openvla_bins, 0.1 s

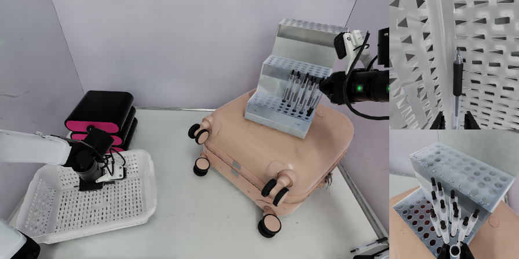R 321 -105 561, -18 -18 97, 98 -10 17, 9. L -327 173 771, -17 46 87, 16 89 -43, 18. Camera 685, 2 -76 -65

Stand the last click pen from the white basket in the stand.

128 129 130 125 129 127 1 128 129 130 128 128 128 49
